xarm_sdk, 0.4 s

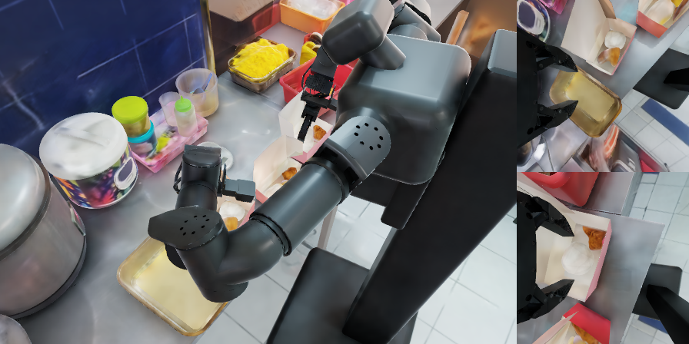R 269 -301 57, 15 5 -99, -14 99 3, 96. L 327 306 207, 12 15 -98, -48 87 7, 67. Camera -77 706 1132, 30 -55 -78, -88 -47 0
right.set_servo_cartesian([268.5, -300.9, 56.6, 178.2, 8.8, -171.9])
right.set_gripper_position(788)
left.set_servo_cartesian([326.9, 305.5, 207.1, 176.0, 10.3, -151.7])
left.set_gripper_position(556)

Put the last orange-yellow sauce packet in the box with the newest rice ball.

right.set_servo_cartesian([253.8, -302.7, 76.5, 178.2, 8.9, -171.9])
left.set_servo_cartesian([326.8, 305.6, 207.1, 176.0, 10.4, -151.7])
left.set_gripper_position(557)
